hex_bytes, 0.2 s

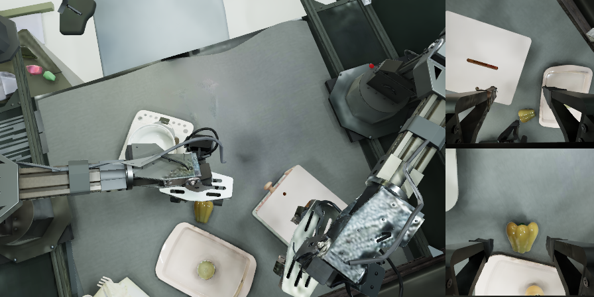R -57 693 29, 0 99 -17, 99 -2 -10, 60. L 126 573 -53, -1 100 0, -42 -1 -91, 60. Camera 756, -1 98 21, 100 1 0

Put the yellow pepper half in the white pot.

7BC81C85B8097FC8090F68008008008008008000D6
